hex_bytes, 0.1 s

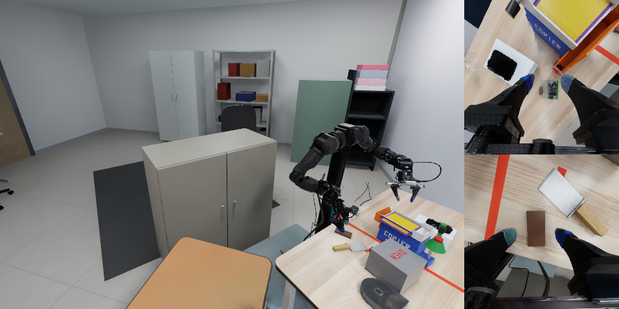R 593 800 916, 33 90 -27, -63 0 -78, 69. L 910 670 971, -12 84 -53, -92 11 37, 49. Camera 843, 0 39 92, 100 0 0

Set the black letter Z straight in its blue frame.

7F77F98008047F980D4147DB8117E27E57DD7C0780
